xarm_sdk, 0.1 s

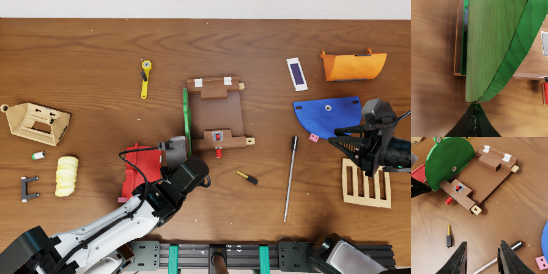R 251 -243 232, 46 71 -54, 74 -64 -22, 23. L 244 79 43, 63 -17 -76, 8 -96 28, 0. Camera 63 34 786, 32 0 -95, 1 -100 0
right.set_servo_cartesian([251.2, -243.4, 231.9, -158.3, -54.5, 30.8])
right.set_gripper_position(217)
left.set_servo_cartesian([243.6, 78.7, 42.6, 159.6, -36.1, 17.1])
left.set_gripper_position(0)

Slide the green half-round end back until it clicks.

right.set_servo_cartesian([251.3, -243.4, 232.0, -158.2, -54.6, 30.8])
right.set_gripper_position(209)
left.set_servo_cartesian([254.9, 81.5, 39.8, 161.2, -36.5, 15.6])
